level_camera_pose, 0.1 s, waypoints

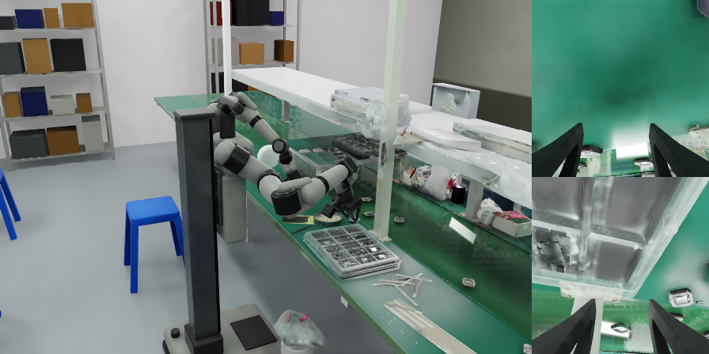R 321 742 1596, 31 93 19, -55 1 84, 41. L 175 798 1935, 46 89 -3, 14 -4 99, 53. Base. Camera 830, 0 34 94, 100 0 0
R580685649531593519445501584041 L544699734546589497514496599053 B500500500

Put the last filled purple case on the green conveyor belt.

R580686649531593519445501584042 L542698736547588493522497598054
